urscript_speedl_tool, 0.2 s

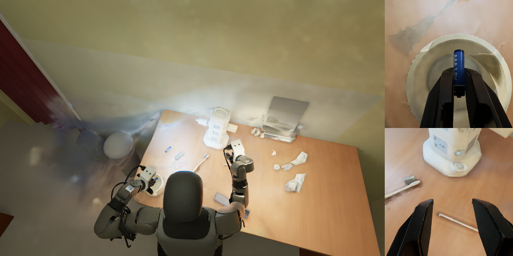R 189 922 468, -25 68 69, 94 1 33, 38. L -196 999 350, 38 80 46, 79 -2 -61, 9. Camera 1074, 0 83 56, 100 0 0

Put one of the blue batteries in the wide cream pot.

speedl(in_tool([0.000, 0.000, 0.000, 0.00, 0.00, 0.00]), a=5) # right
rq_move(134) # right
speedl(in_tool([-0.042, -0.003, 0.086, 0.00, -0.49, 0.02]), a=5) # left
rq_move(255) # left
